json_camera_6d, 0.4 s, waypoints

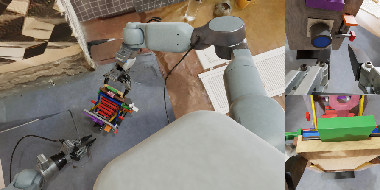R -133 -7 1011, -35 78 52, -87 -47 12, 95. L -228 196 987, 68 -45 58, 73 54 -43, 25. Camera 1202, 0 -29 -96
{"right": {"position": [-0.133, -0.007, 1.011], "rotation": [-0.345, 0.413, -0.843, -0.872, -0.473, 0.125], "gripper": 0.095}, "left": {"position": [-0.228, 0.196, 0.987], "rotation": [0.121, -0.715, -0.688, 0.727, 0.536, -0.429], "gripper": 0.025}}

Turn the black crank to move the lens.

{"right": {"position": [-0.133, -0.007, 1.011], "rotation": [-0.344, 0.412, -0.844, -0.872, -0.473, 0.125], "gripper": 0.083}, "left": {"position": [-0.198, 0.218, 0.946], "rotation": [0.397, -0.462, -0.793, 0.482, 0.840, -0.248], "gripper": 0.025}}
